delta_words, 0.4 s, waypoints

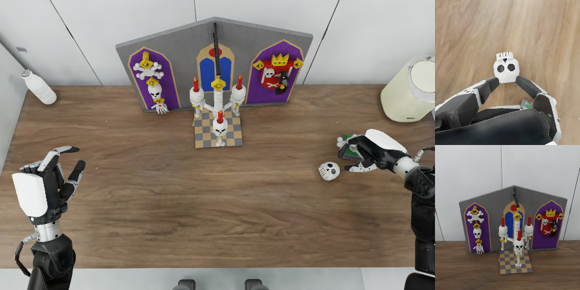R 354 770 294, -45 88 -15, -24 4 97, 24, tips -9 133 178, -5 177 172, -12 129 110, -34 125 105, -51 127 109. L -318 615 247, 58 31 75, -9 -89 44, 25, tips 53 133 169, 48 180 163, 41 131 105, 62 128 97, 78 128 96. Camera 849, 0 91 41, 100 0 0

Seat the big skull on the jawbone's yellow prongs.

R left 4 down 3 near 1 tipnear 1 open 8t500501500i500499500m500500500 L right 0 tipaway 0 open 7t500502500i500499500
